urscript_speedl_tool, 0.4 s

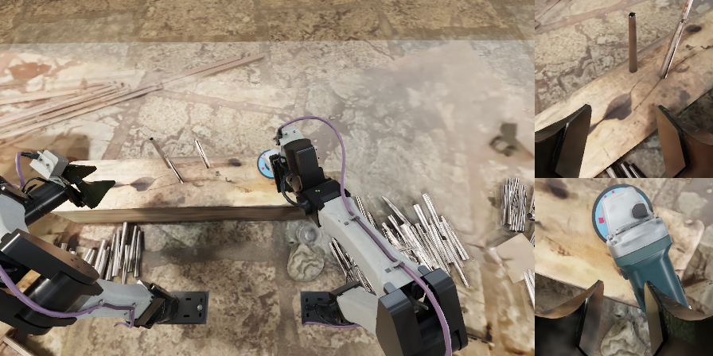R 46 677 328, -25 67 70, 94 0 34, 42. L -437 620 298, 52 29 80, 83 3 -56, 67. Camera 808, -1 91 42, 100 1 0

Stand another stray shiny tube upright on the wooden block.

speedl(in_tool([-0.064, 0.110, -0.052, -0.16, -0.27, 0.15]), a=5) # right
rq_move(150) # right
speedl(in_tool([0.006, -0.042, -0.012, 0.03, 0.01, 0.04]), a=5) # left
rq_move(18) # left
